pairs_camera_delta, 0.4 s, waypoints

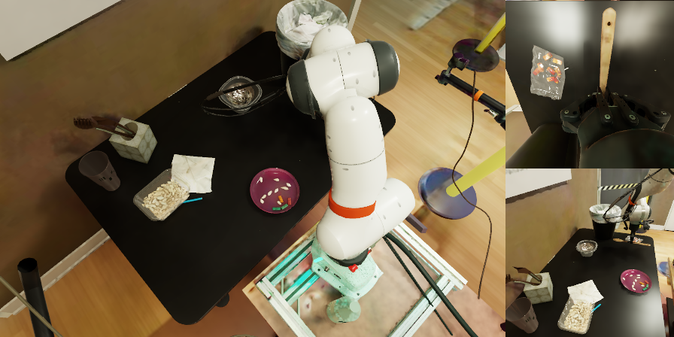R 296 -204 1310, 0 47 88, -73 60 -32, 14. Camera 1152, 0 -46 -89

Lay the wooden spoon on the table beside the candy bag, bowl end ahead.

position x=+0 y=+12 z=+57 rotation rx=+0.5 ry=-0.3 rz=+0.1 grip=-14
